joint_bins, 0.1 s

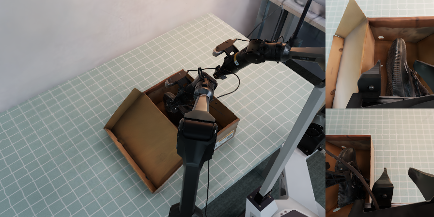R joints 26 85 -64 -16 44 32, 357 -174 171, 51 1 -86, 3 -100 1, 58. L joints -52 112 -88 32 57 -66, 376 28 110, 48 10 -87, 7 -100 -7, 84. Camera -192 521 1042, 49 -37 -79, -60 -80 0

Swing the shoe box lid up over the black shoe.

128 128 128 128 128 128 149 129 122 130 125 129 127 215
